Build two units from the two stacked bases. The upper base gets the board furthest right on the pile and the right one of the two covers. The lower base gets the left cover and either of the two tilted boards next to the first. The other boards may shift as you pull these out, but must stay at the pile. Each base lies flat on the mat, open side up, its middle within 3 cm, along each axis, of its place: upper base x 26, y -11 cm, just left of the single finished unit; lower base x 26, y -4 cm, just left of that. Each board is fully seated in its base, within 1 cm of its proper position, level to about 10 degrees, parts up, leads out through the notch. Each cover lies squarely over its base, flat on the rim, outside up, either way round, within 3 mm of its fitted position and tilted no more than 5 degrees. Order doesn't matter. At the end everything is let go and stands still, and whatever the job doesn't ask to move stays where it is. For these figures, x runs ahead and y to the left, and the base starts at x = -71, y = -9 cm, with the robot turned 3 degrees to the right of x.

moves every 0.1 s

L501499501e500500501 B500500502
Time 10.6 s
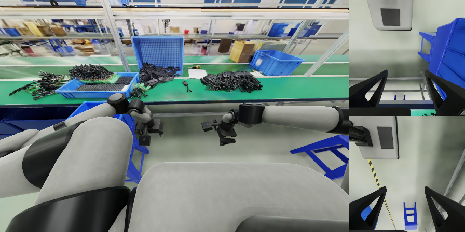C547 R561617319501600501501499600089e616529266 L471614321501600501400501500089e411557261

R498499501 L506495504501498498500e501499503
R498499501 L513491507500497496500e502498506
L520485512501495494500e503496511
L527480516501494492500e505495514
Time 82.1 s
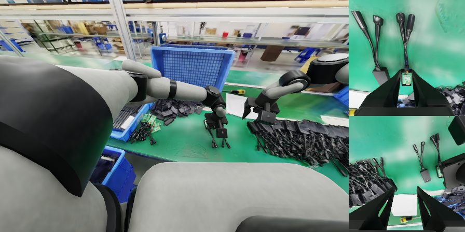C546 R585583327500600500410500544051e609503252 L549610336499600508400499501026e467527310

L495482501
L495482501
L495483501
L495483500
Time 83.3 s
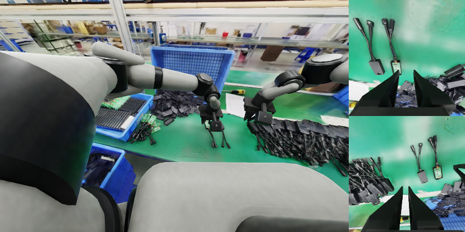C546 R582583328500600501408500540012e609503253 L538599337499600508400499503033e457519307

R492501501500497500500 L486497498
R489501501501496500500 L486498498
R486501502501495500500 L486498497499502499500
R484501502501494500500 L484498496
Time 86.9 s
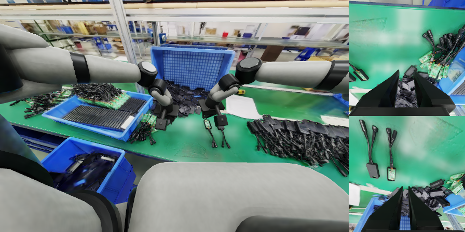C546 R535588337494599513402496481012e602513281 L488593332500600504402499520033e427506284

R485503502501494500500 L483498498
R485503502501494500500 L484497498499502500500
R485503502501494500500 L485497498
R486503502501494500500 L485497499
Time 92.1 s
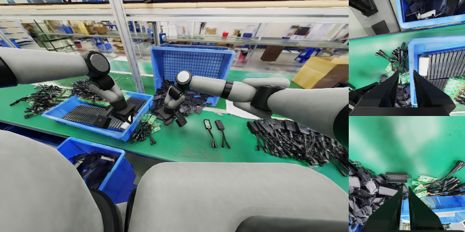C546 R486603347482597519430501429012e567539309 L441587328499600500406499535033e416504264

L500502498
hold
hold
hold
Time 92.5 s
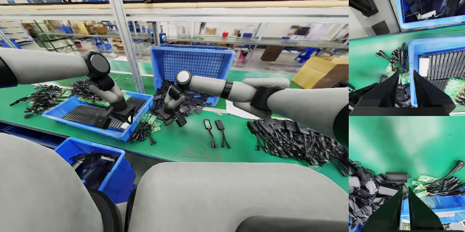C546 R486603347482597519430501429012e567539309 L441587328500600500406500535033e416504264

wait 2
R496510501
R494518502500502500500
R494516499
R495512500500502501500
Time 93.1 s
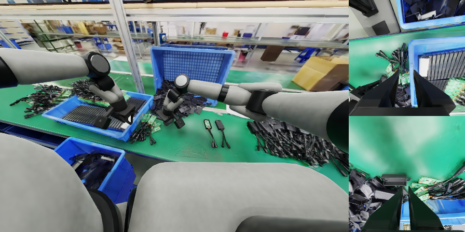C546 R484608348482596519429500430012e566543309 L441587328500600500406500535033e416504264

R496512501
R497514500500502500500
R497511500
R497508500
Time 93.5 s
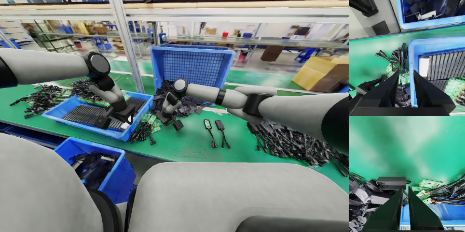C546 R483612349482596520427501431012e564545309 L441587328500600500406500535033e416504264

R498507501
R498507500
R499507500
R499507500
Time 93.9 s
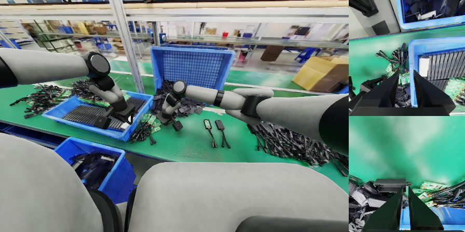C546 R482614349482596520427501431012e563547309 L441587328500600500406500535033e416504264

R499506500
R499504499
R499502499
hold
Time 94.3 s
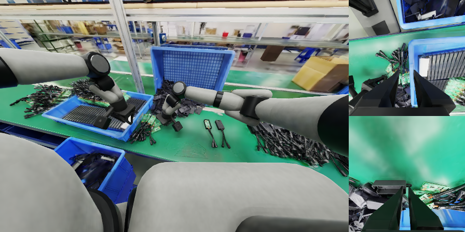C546 R482615350482596520427501431012e563547309 L441587328500600500406500535033e416504264

hold
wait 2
R500501499500500500488
R500500499500500500488
hold
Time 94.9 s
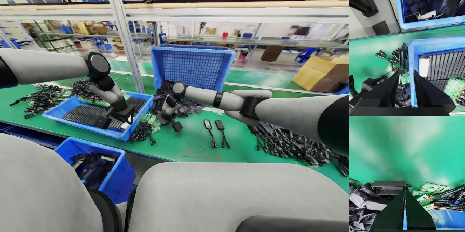C546 R482615349482596520427501431001e563547309 L441587328500600500406500535033e416504264

hold
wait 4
R504499496
R508498491
R508498493
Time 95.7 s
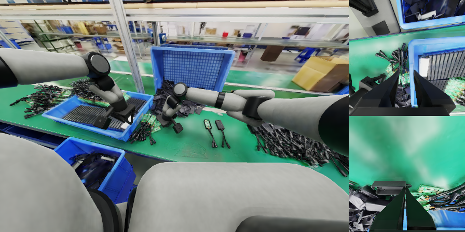C546 R483615347481596519428500431001e565547308 L441587328500600500406500535033e416504264

R510498496
R511497494
R512497491
R509497495
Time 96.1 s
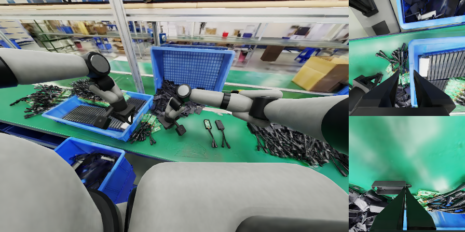C546 R486615343482596519428500431001e570546307 L441587328500600500406500535033e416504264

R506491499
R504485500
R503482500
R504482500 Le504495501
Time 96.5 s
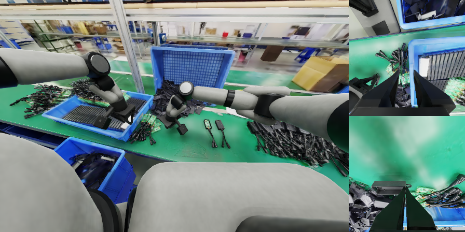C546 R488611342482597519428500431001e572543306 L441588328500600499406500535033e416503264

R504485500 Le505495501
R506485501501504500499 L500498502
R508485502501508500499 L500497503
R510484503501509499499
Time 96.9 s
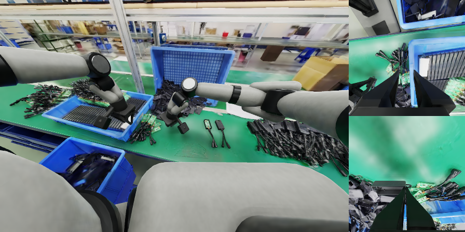C546 R490606341483596520423499436001e575539306 L441587328500600500406500535033e417502264

R509486504501508499499
R509492505501512500499
R512497506500517500499
R515500506500520500499
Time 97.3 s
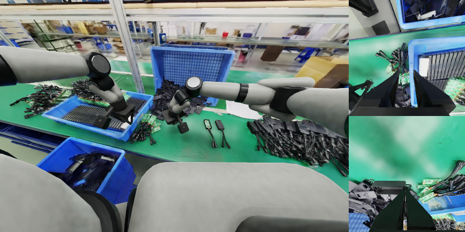C546 R493604343487596523412500453001e579536304 L441587328500600500406500535033e417502264

R515498508501520500499
R514498507500520500499
R514499506500520499499
R513499506500520500499 Le504496501
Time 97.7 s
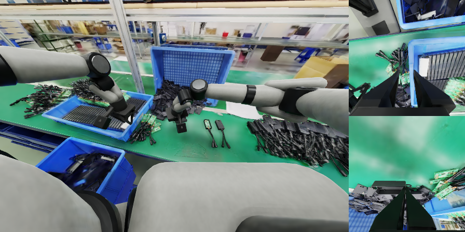C546 R499603346495596527402500480001e583535302 L441587328500600500406500535033e417502264

R513500504500519500499 Le505495501
R514501505499519500499 L501498501
R514501505499519500499 L501497503
R513500505500520500499
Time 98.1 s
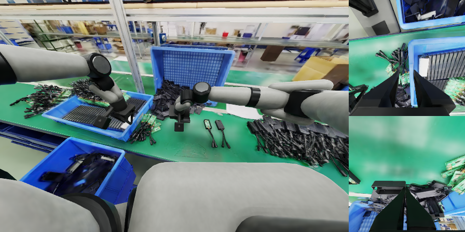C546 R504603348502596527400500508001e585536300 L441587328500600500406500535033e418501264

R513501504500520500499
R512501503499519500499e501493498
R513501504499520500499e500490499
R513497507500520500499
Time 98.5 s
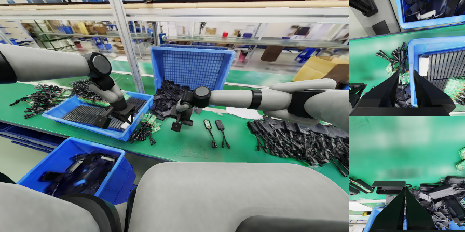C546 R509606348509597524406500535001e586535299 L441587328500600500406500535033e418501264

R513496510501520500499
R513497508501519500499
R512498506500519500499e496490502
R511499505500520500499e493487503
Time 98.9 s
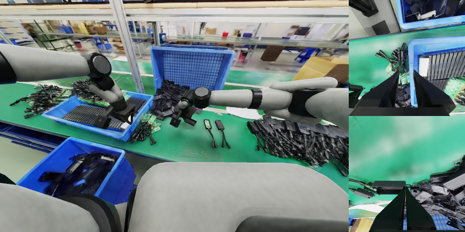C546 R515605350516597520421501561001e586534300 L441587328500600500406500535033e419501264

R512497507501520500499
R509495509501519501499
R510497507500519500499 Le504496501
R511498507500520500499e490490504 Le504495501
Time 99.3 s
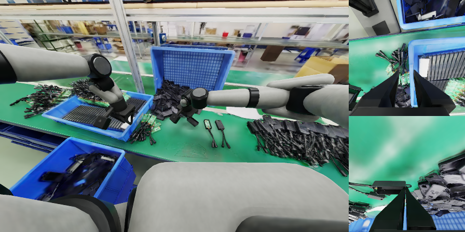C546 R520605352521596515441500580001e583532301 L441588327500600499406500535033e419500265

R510498507500520500499e488487505
R509496509502516500499 L506500504502500501500
R505496508502513501499 L511504504503499503500
R505498505500513501499 L514506505503499504500
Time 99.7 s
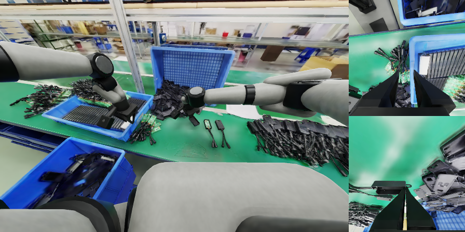C546 R524605355524596512460499592001e580530302 L443588330497600503406497534033e420500265

R504499504500508500499e492489502 L509505501501500503500
R502498503500506500499e492487502 L508505502502499503500
R502494506502506500499 L509506503503498504500
R502496505501507501499 L513507503503499505500
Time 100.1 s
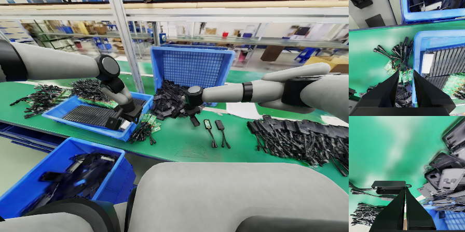C546 R526606355526596508469500595001e578527303 L447590331493600506406491532033e422499267

R502497505500507501499 L513506504503500505500
R502497505500507501499e493493502 L512506503503499505500
R502498503500507501499e493491502 L510506502502499504500
R502495506502506500499 L510507502502499504500
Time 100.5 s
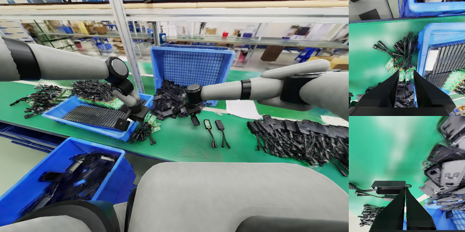C546 R527606356526597505479500598001e576526303 L452592333488599511406485530033e424499270

R501496505501505500499 L511507503503499504500
R502498504501505500499 L512507502503499505500
R502498503500506500499 L512507503503499505500
R502499503500506501499 L511507503503499505500
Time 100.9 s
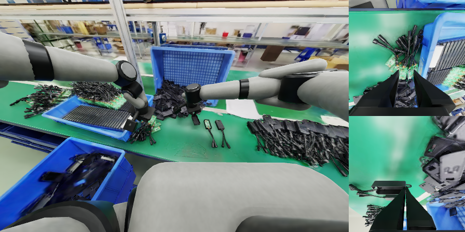C546 R528606357527596505486499599001e575526304 L458594336482597516406478528033e426499273

R502499502500506501499 L511507502503499505500
R502500502500505501499e495495501 L509506501502499504500
R500502503500504501499e494497502 L507507501502499504500
R499501505501503500499 L505509501502499504500
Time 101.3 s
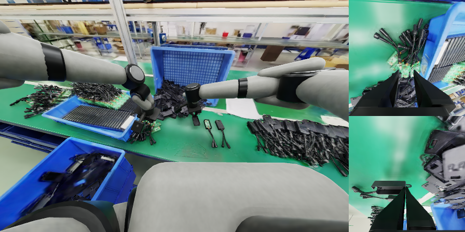C546 R529607356526597502493500600001e574525304 L462596338478595520407473525033e428499276

R499503504 L505511499501499503500
R500505503501502500499 L505510499
R500506502 L503510498500499503500
R500505503501502500499 L502509498500499503500
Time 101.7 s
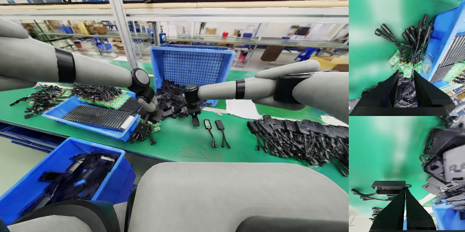C546 R529609357526596501495500600001e573527305 L464598339475594522408470524033e429500279

R500504503 L502509498500499503500
R500503504 L502508498
R500503503501501501499 L501508498500500502500
R501502504 L499506498
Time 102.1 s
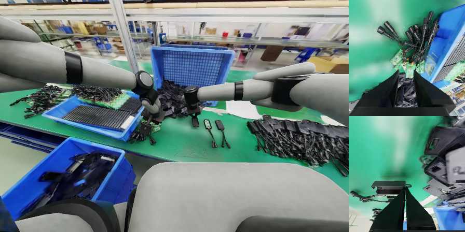C546 R530610356526596501496500600001e573528305 L467600339474594522408469523033e430501281

R500503503 L497506497
R500503503 L496507497
R500504504 L496508497
R500504504 L496508497
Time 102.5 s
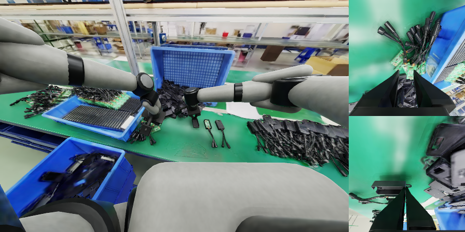C546 R530612356526596500497500600001e573529305 L467601339474594522408469523033e430501281

R499504504 L496508497
R498503503 L496508498
R499503504 L496508497
R499503504 L496508497
